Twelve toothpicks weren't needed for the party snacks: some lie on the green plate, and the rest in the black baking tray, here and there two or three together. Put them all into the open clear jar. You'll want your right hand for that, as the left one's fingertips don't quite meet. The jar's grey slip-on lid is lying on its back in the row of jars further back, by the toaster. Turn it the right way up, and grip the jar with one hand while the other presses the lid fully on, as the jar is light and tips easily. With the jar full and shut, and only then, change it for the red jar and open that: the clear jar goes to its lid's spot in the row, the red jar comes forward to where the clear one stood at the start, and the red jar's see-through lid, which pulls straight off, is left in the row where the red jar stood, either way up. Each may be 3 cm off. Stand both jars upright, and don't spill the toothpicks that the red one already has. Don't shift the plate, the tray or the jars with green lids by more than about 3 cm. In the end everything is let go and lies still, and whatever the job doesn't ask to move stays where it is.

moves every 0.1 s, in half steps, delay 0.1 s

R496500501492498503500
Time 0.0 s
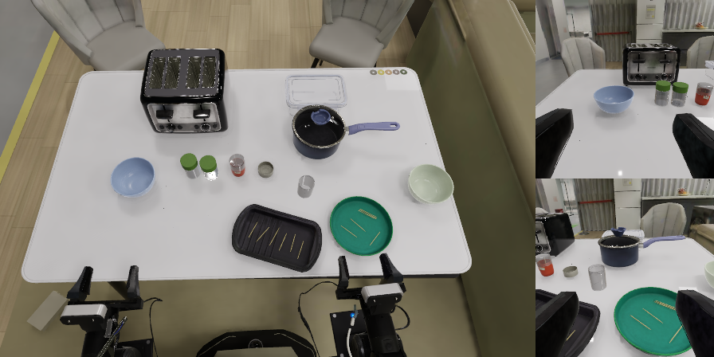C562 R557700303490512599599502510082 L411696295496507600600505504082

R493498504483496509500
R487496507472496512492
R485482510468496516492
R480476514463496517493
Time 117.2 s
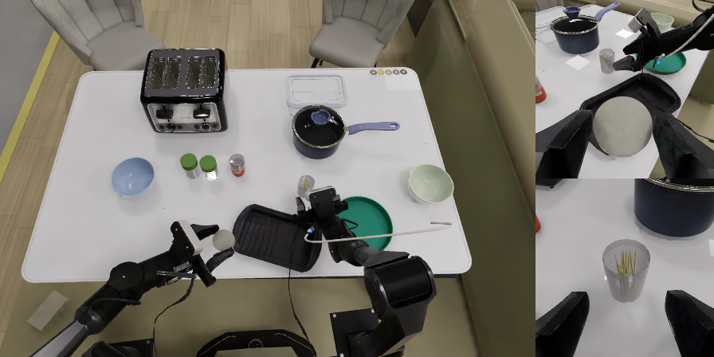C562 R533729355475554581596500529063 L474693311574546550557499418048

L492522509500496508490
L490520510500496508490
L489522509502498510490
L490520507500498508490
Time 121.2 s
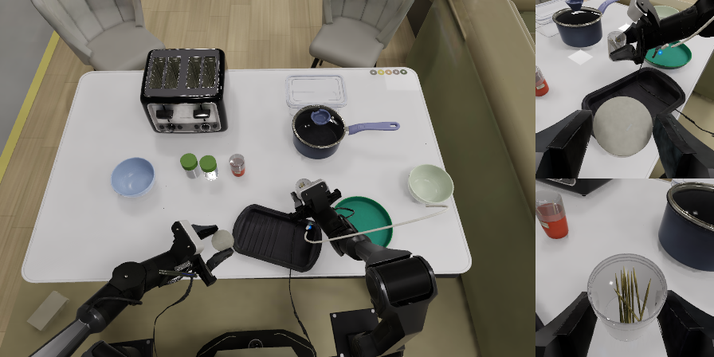C562 R527725358463550579588491547046 L473695312571549550558500419048

R457494421507454493490
R454498418503454494490
R454504418500454494490
R471508444497472497490
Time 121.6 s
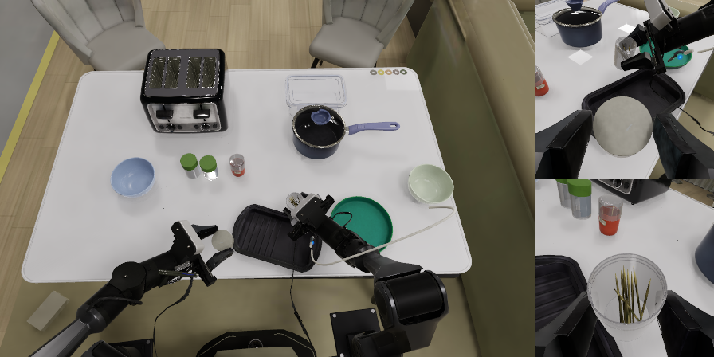C562 R518721345443547568569482570046 L473695312571549550558500419048

R474512441494472497490 L514506494503510500490
R471514432493468496490 L528510488504520501490
R480514446491476497490 L525508488504518501490
R478520439491472494490 L542506480506526497490
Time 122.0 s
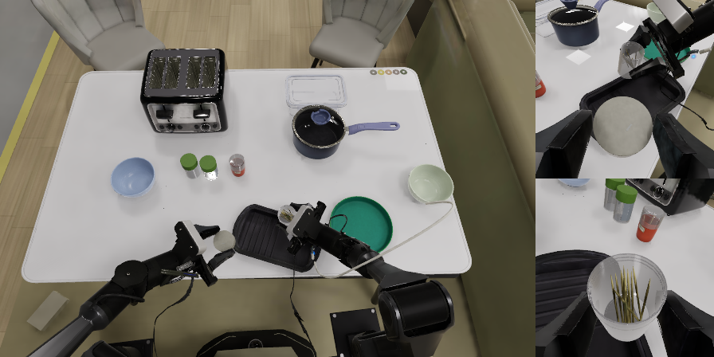C562 R513720336434548558555479581046 L474697312572550549556501417048

R478522431490470493490 L559504471507538496490
R476526418487464490490 L576502465513548493490
R478530411487460487490 L582496462515552487490
R486534414486462486490 L582488462521550481490
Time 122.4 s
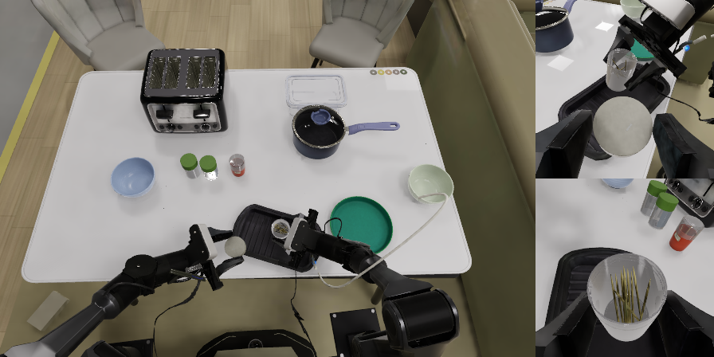C562 R508719326425550544537477590046 L481701309578550538542504409048

R492536419486466486490 L577482464522546477490
R497532443486480489490 L558476472518534479490
R502530458486488492490 L554474480515526479490
R504530467486492492490 L552474484512522479490
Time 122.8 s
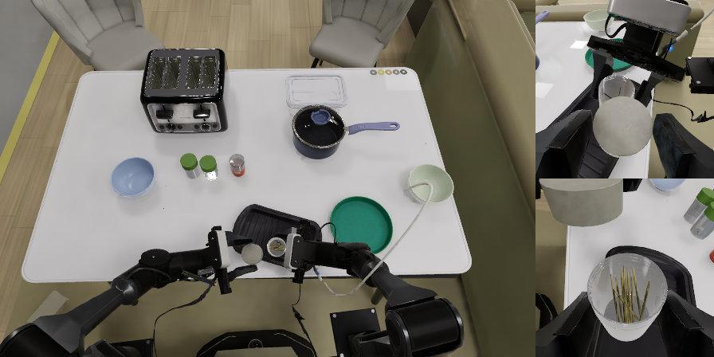C562 R505721314421556526514475596046 L491704306587544523520512403048

R505530472486494492490 L552474484511520477490
R507528479487498493490 L539470483508516480490
R507524487487504496490 L534470485505512480490
R506522494489508497490 L530470487504508482490
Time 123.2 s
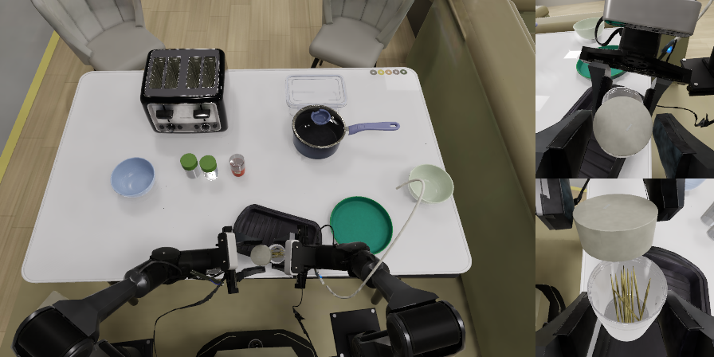C562 R505722310421559519505476597046 L497706305590541518513516402048

R506522497487508499490 L531470488503508483490
R507524499487508499490 L531468488504508484490
R507524499487508499490 L531468488504508484490
R507522499489508497490 L528470488504508484490
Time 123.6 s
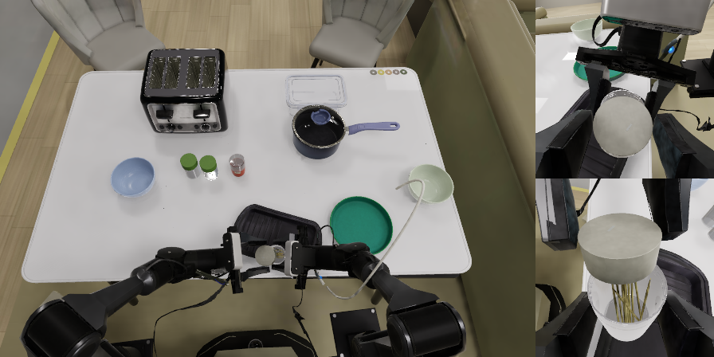C562 R505722309421559518504476597046 L499707306590540517512516402048

R504518501491508497490 L524470490504506484490
R504512504494506497490 L520466488504506484490
R504508504 L517462488503506483490
R501504501 L514460489503506483490
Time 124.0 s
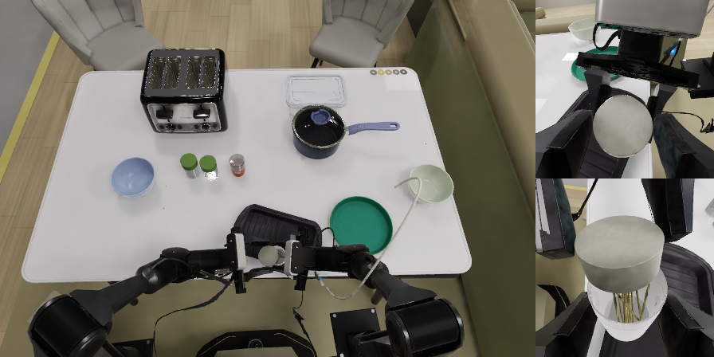C562 R506724309422560518507480598046 L501709306590540517511516402048

L514460489504506484490
L514458489504506484490
L513462487503506486490
L508468489503506489490
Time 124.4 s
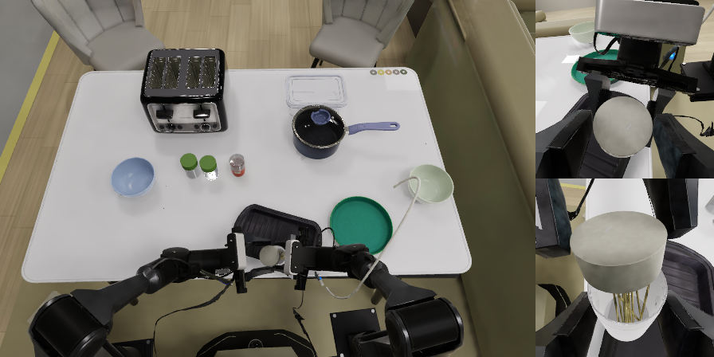C562 R506724309423561518508481598046 L502708305591538516511516402048

L506478491503504491490
L503488497
hold
hold
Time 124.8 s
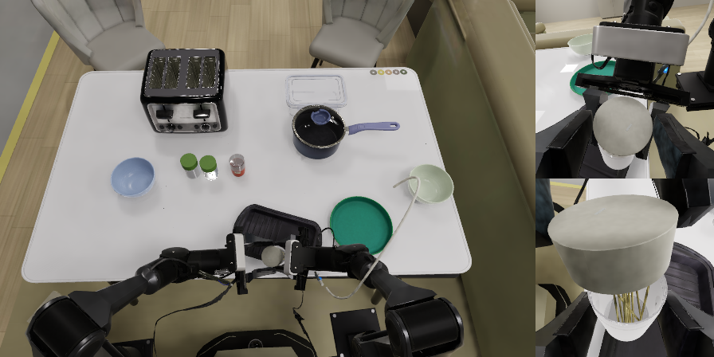C562 R506724309423561518508481598046 L503704304593533515510517402048

hold
L500510506496498496490
L500518511490496490490
L499518510491496492490
L497520506494498497490
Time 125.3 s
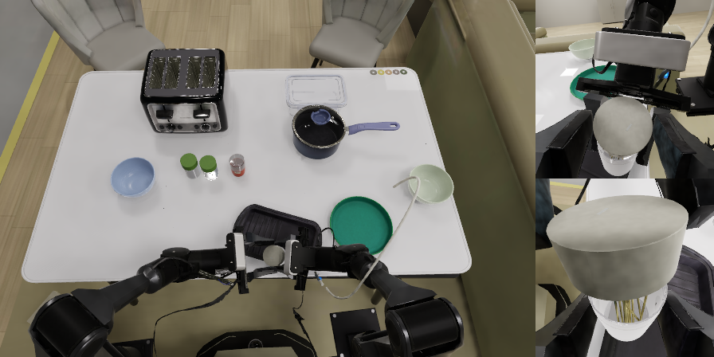C562 R506724309423561518508481598046 L504704304594530515510516402048

L494526503
L494534503
L494540506494498503490
L496542504494498503490
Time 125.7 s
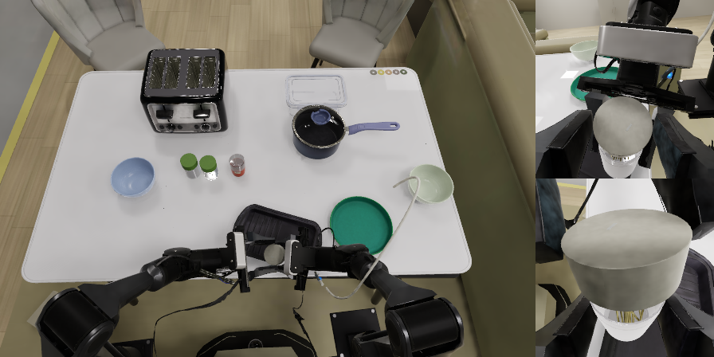C562 R506724309423561518508481598046 L504705305595528515511515402048

L494536503
L494528500
L497520497
L497520497
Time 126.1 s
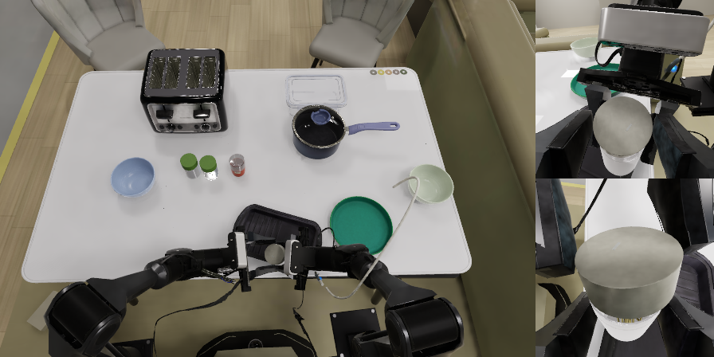C562 R506725309423561518508481598046 L505708307595528515512515402048

L500520497
L501518499
L504518499494500506490
L507516499496500507490
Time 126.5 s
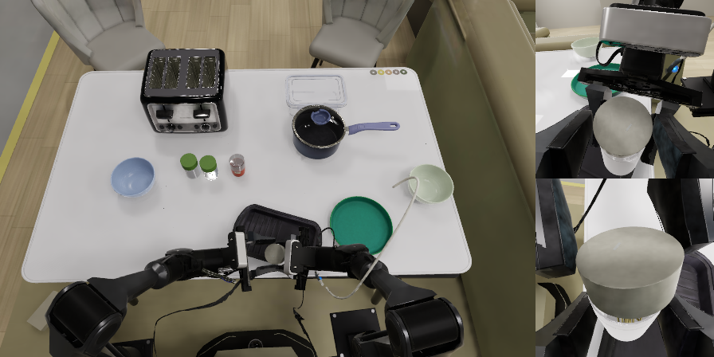C562 R506725309423561519508481598046 L505708307595528516512514402048

L507518499496498513490
R497498497 L507516499496498518490
R496496496 L506518497495498523490
R496494496 L504518496496498527490
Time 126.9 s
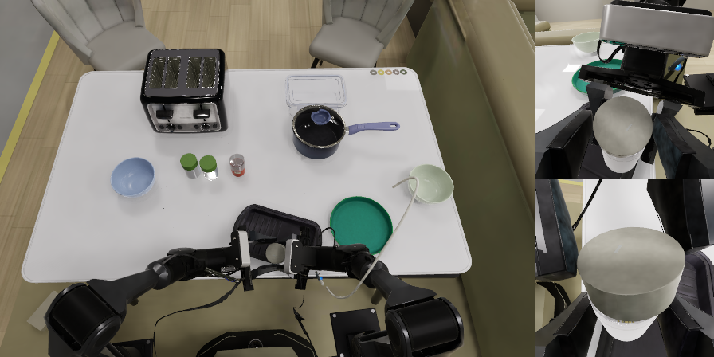C562 R507725310424562519509481598046 L506709307593531517513514402048

R496496496 L501522496495498528490
R496496496 L501524496496496530490
R496496496 L501530499496498527490
R496496496 L500534500497498523490
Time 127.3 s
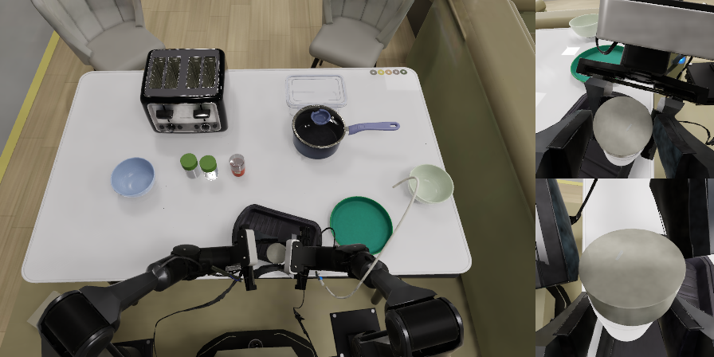C562 R507725310424562519509481598046 L506709307589542518513513402048

R496496499 L497532500497498517490
R496494499 L496530499500498514490
R497494500 L493530501499498513490
R500498503 L489534506499496513490
